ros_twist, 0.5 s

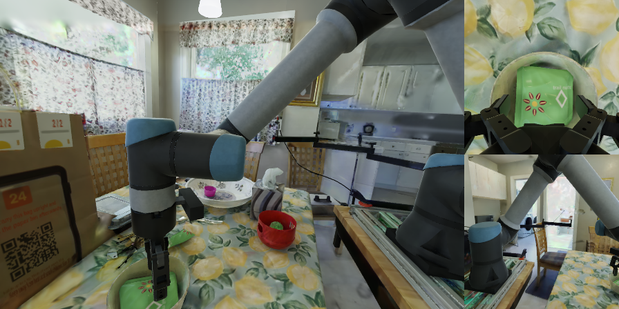R 601 168 77, -1 0 -100, -61 79 1, 85. Camera 426 452 395, 15 -97 -21, -98 -16 7

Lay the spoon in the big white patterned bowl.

twist: {linear: {x: 0.036, y: -0.252, z: 0.017}, angular: {x: -0.14, y: 0.35, z: -0.44}}
gripper: {position: 0.042}
